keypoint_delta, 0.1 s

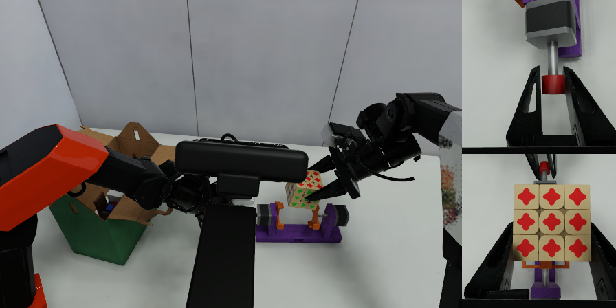R 161 431 435, -82 58 1, 2 1 100, 55. L 19 519 435, 68 69 25, -1 36 -93, 19. Camera 593, 0 63 78, 100 0 0

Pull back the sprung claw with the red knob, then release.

R499508499500501539498501456 L498507498495500513494515478
